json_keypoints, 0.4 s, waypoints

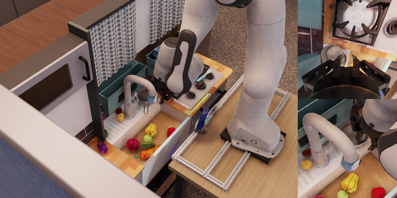R 385 81 14, 17 4 -98, -96 -20 -18, 36. Camera -222 920 1082, 43 -55 -72, -79 -62 1
{"arm": {"points": [364.0, 76.2, 131.6, 411.8, 86.5, 18.6, 358.0, 75.5, 8.6]}}

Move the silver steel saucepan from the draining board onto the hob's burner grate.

{"arm": {"points": [366.9, 76.6, 126.9, 397.1, 83.2, 10.5, 377.8, 79.2, 7.0]}}
